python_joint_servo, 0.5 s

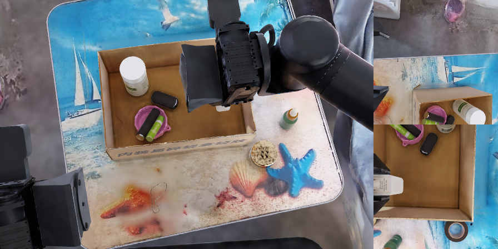R joints -38 -25 53 -84 -131 44 -88, 436 -90 155, 7 0 -100, -6 -100 0, 25. L joints 6 62 -21 -131 109 44 66, 327 237 180, 42 -3 -91, -7 -100 0, 64. Camera 164 36 985, 27 -6 -96, -20 -98 0
right.servo_j([-0.671, -0.445, 0.929, -1.467, -2.294, 0.765, -1.535])
right.gripper.move(0.025)
left.servo_j([0.101, 1.078, -0.358, -2.288, 1.895, 0.769, 1.149])
left.gripper.move(0.064)

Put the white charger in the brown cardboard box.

right.servo_j([-0.642, -0.280, 1.087, -1.230, -2.059, 0.662, -1.288])
right.gripper.move(0.000)
left.gripper.move(0.065)
